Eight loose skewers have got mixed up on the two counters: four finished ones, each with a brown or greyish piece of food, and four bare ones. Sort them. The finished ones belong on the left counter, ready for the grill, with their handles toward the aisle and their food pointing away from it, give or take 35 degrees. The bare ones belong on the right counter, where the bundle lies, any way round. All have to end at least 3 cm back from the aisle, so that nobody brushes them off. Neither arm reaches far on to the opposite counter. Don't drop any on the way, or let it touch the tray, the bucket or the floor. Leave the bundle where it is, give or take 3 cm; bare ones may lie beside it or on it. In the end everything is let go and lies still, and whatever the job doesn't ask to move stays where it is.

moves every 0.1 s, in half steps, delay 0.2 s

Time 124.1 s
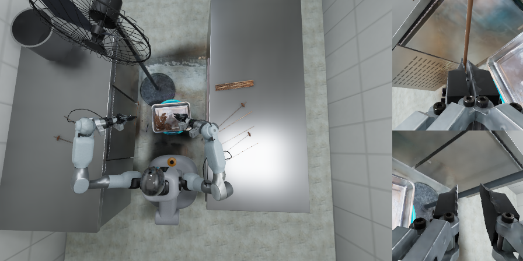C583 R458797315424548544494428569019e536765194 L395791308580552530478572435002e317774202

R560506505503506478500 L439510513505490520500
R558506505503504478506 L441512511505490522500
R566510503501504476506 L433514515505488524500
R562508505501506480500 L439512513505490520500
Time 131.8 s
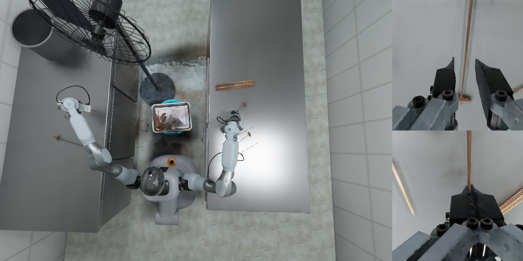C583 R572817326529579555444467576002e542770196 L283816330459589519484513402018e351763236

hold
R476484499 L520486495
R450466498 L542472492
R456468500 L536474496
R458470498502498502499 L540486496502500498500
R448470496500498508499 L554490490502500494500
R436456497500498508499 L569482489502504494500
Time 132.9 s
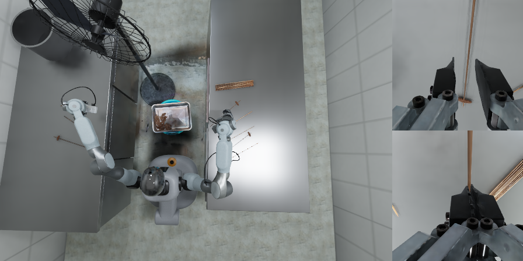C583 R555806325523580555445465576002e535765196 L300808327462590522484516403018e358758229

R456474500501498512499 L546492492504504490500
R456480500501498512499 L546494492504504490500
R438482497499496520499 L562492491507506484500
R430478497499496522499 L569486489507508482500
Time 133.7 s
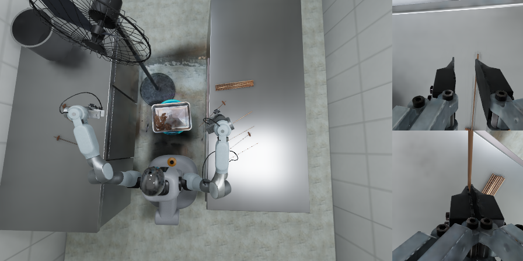C583 R530798324498583555452451573002e532763197 L324803324483593532480529406019e358753216

R450494496499496514499 L543496490505506486500
R450500496499498514499 L543498490505506484500
R436502495499496520499e490494494 L557494489507508480500
R424500495499494522499e488492493 L563488487507510478500
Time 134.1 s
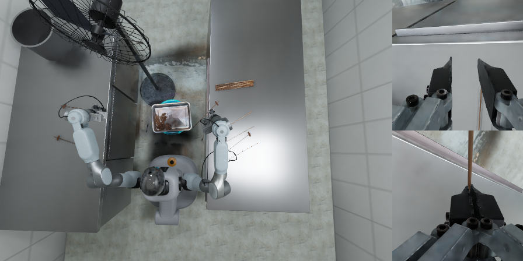C583 R519797323487583555457446572002e532763197 L334801322494593537479535408022e357753211

R454500494499498512499 L543494490505506486500e475504477
R452502496499498514499 L539496490505506486500
R432498495499496520499 L555492488505510480500
R426500495499496522499 L557488487505510478500
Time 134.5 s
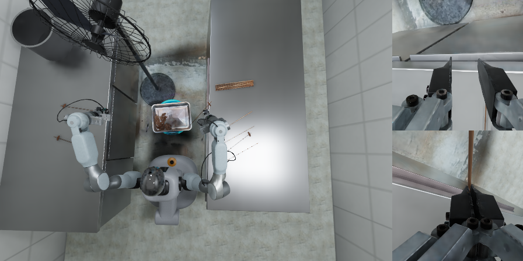C583 R505796323474580554463440571002e531762196 L346798320508591541479542412022e353753204

R450502496499496514499 L537494490505506486500
R450504494499496514499e492496496 L537494490505506486500
R432500495499496520499e492496496 L549492488505510480500
R428502493497496520499 L553490486505510478500
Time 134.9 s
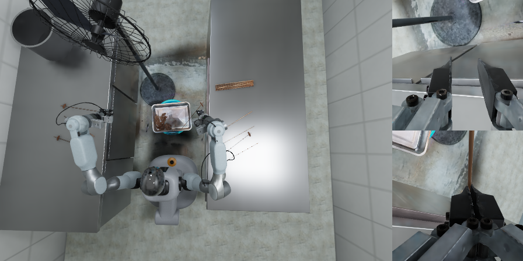C583 R494796322463577553468436570002e532763196 L355796318519588543479547414022e350754201

R450502494497498514499 L536494492503508484500
R450504496499496514499 L534494492503508484500
R434500495499496520499 L543492488505510480500
R426504493497496522499 L551488486505510480500
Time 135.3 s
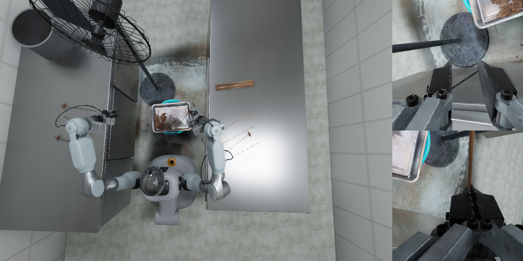C583 R481795321451570551476432570002e532763196 L365794316534583544480552417022e346755197

R450504494499496514499 L535494490503508486500
R450506494499496514499 L533494489503508484505
R434500495499496520499 L541490488505510480505
R424504493497494522499 L549488486505510480500
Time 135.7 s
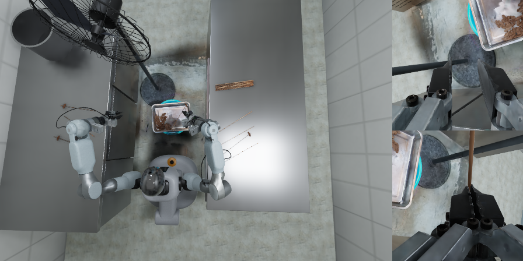C583 R469794320441563550483430569002e533764196 L373792314547577544481557420024e342757195

R448506494497496514499 L535494490503508486500
R450506494497498514499 L533494489503508484500
R434500493499496520499 L539490488503510480500
R426506491497494522499 L545490484503510478500
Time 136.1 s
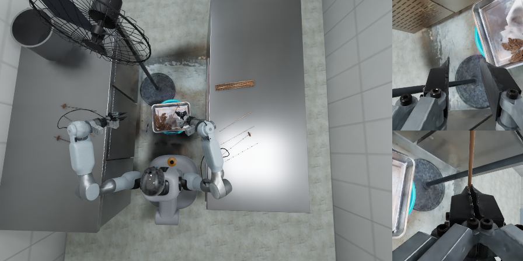C583 R456794320432555548491428569002e534765198 L381789312558569543483562423027e338759193

R448508492497496514499 L531492489503508484500
R448506494498498510499 L531494487503508486500
R434500493499498514499 L541490488503510480500
R424506491497496514499 L547490484503512478500
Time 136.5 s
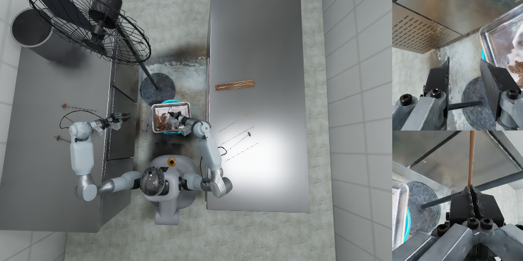C583 R445794319425547546497428569002e535765200 L387787310567562541486565425027e334761193

R452510492498496508499 L529494489503508486500
R452508494 L539492486503510482500
R436502495500500504499 L557482483505514472500
R446504492 L541492484503510480500
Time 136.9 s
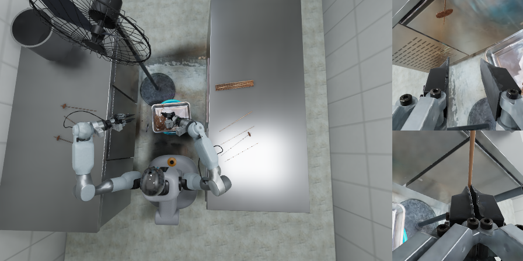C583 R433793318420541545502428570002e533764203 L396784307578550537490569428027e329764193

R480508495 L543494484501508484500e474520505
R498504500 L553486482501508482500e476518507
L551490482501510484500
L539492486501508488500
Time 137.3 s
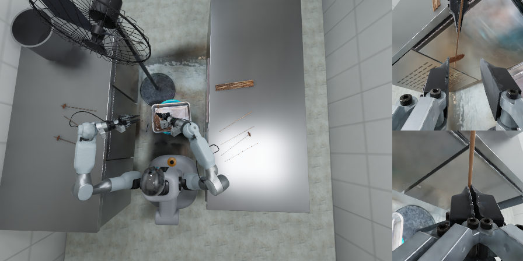C583 R426794317420540544502428569002e530762204 L405782305586539533495571430027e325767193

L531494489500504492500
L525494489
L522496491
L520494493500500498500
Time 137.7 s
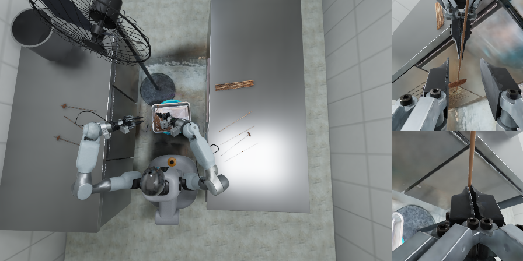C583 R426794317420540544502428570002e530762204 L413780302590532530497572431027e324768195

L518496493e492506502
L514498493500502498500e490508504
L514496493
L512498497
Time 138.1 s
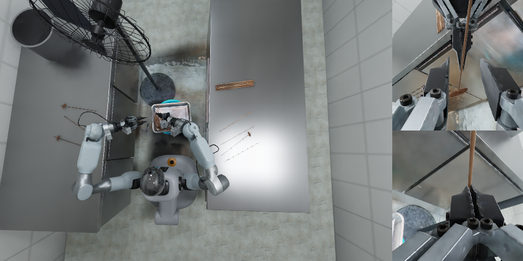C583 R426794317420540544502428570002e530762204 L416779301590532530497572431027e324768194

L510498496
L506500498
L504502498
hold
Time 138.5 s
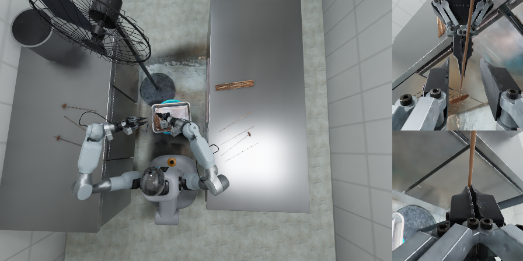C583 R426794317420540544502428570002e530762204 L418778301590531529498572431027e324768195

hold
hold
L518508503
L534514506
L536518504
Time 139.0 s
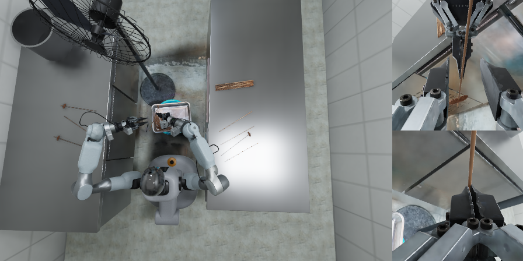C583 R426794317420540544502428570002e530762204 L419779301590530530499572431027e325767195

L524512503
L520508503500500498494
L518506503500500498494
L518508503500502500491
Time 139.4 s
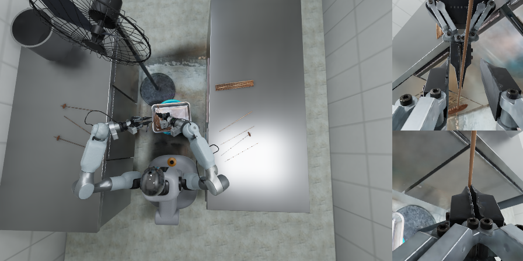C583 R426794317420540544502428570002e530762204 L425781302591530530499572431026e327765197

L516506503500502500494
L514506503
L514504503e498502508
L514506503e496504510
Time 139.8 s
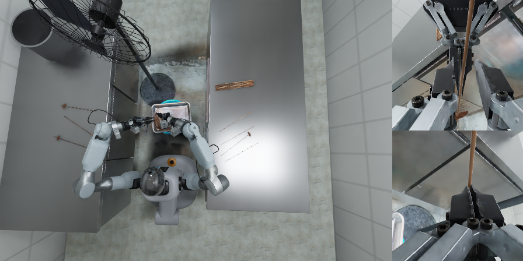C583 R426794317420540544503428570002e530762204 L428782303591530529498572431018e328765198

L506502500500500500494
L498500500500500500494
L496498500500500498491
L498498500500500498493
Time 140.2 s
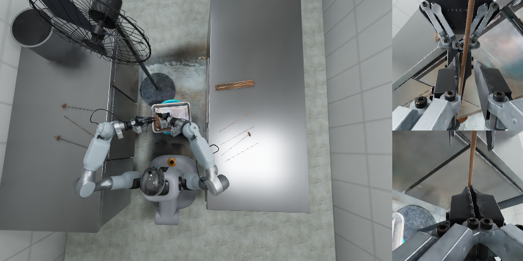C583 R426794317420540544503428570002e530762204 L430783303591531529498572431014e328765199

L498498500500500498495
hold
hold
hold
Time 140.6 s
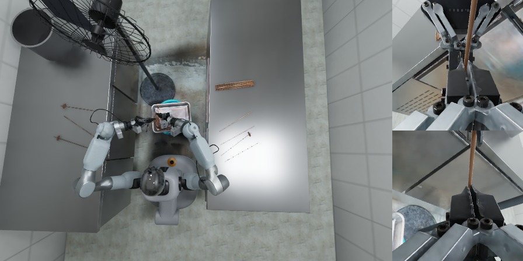C583 R426794317420540544502429570002e530762204 L430783303591530529498572431002e328765199

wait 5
R502500502500500500514
R502500502500500500514
R500500500500500500511
hold
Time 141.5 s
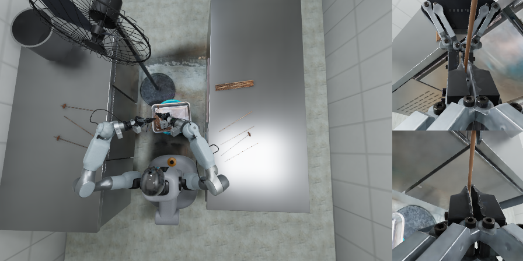C583 R426794317420540544503428570011e530762204 L430783303591530529498572431002e328765199

hold
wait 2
R517494489 L474500493
R537490480 L451500486
R551492478 L437506485500498504500
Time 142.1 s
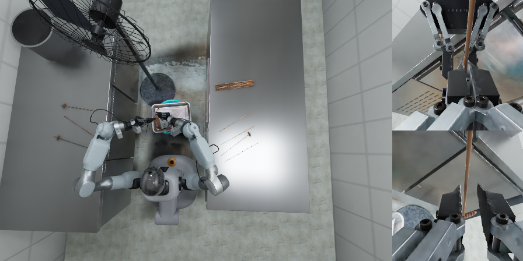C583 R427794316420541544502429570015e531763202 L428783302591530529498572431002e326766198

R553500478500500498500 L435512483500498506500
R551502478 L439512483500498506500
R553502476500502494500 L437516485499494512500
R557506475498504490500 L435516483499492518500
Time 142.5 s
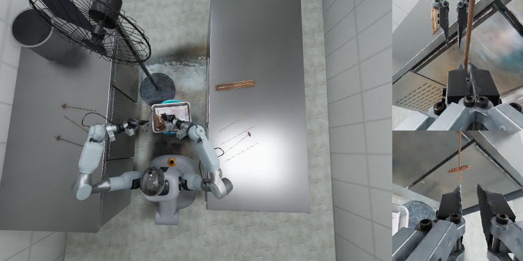C583 R436793313420541544502429570015e536766197 L417785299590533529496572431002e322770193

R559504475499504488500 L433512483499492520500
R563508475501504484506 L437512487501492522500
R567508475501506482506 L440512489501490524500
R559504477501504484500 L448510490499490524500
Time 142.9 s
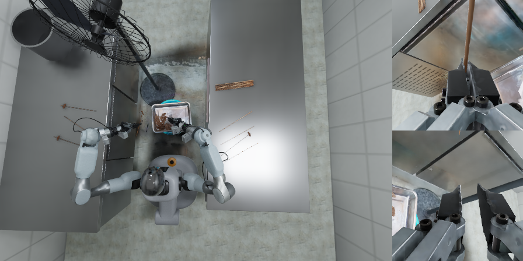C583 R450795307426549545496429570016e540769189 L402790295582546533489570430002e321772185

R559506477501504482500 L448508490499490524500
R565508477499506480500 L444510489501490524500
R559504479501506484500 L448508490501490522500
R561504479501506482500 L448510490499488524500
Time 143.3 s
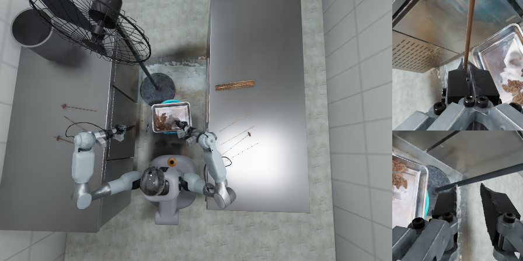C583 R461797302434558547489430571020e541771183 L392792292572559537482567428002e323771180

R567508475499506480500 L443512487499488526500
R561504479501506482500 L447510488499490522500
R561504479501506482505 L445510487499488522500
R563506475501506480505 L439514485499486526500
